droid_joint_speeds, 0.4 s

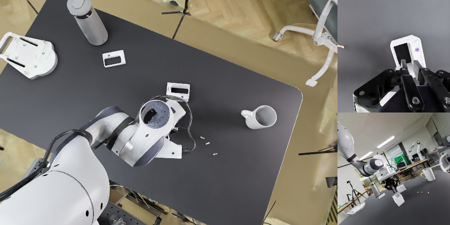R joints -20 10 9 -141 -1 151 -36, 477 -87 108, 1 0 -100, -42 91 0, 19. Camera 400 -163 964, 18 9 -98, 47 -88 0

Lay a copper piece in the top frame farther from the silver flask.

[0.01, 0.09, -0.13, 0.15, 0.02, -0.06, 0.57, 0.77]
